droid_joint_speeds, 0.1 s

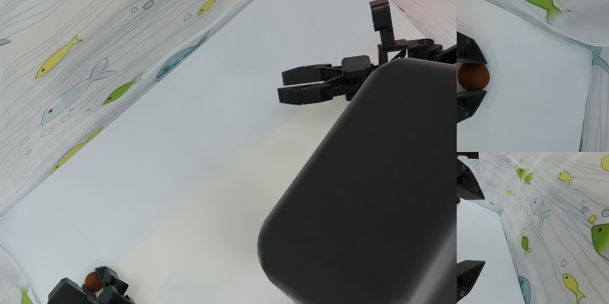R joints 39 -27 1 -95 -56 7 44, 247 -193 195, 69 68 -26, 25 -56 -79, 78. L joints 24 21 -4 -93 26 28 9, 285 317 25, 53 3 -85, 5 -100 0, 35. Camera 147 65 1111, 10 -11 -99, -75 -66 0

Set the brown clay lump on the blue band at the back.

[0.00, 0.00, 0.00, 0.00, 0.00, 0.00, 0.00, 0.24, 0.00, 0.00, 0.00, 0.00, 0.00, 0.00, 0.00, 0.73]
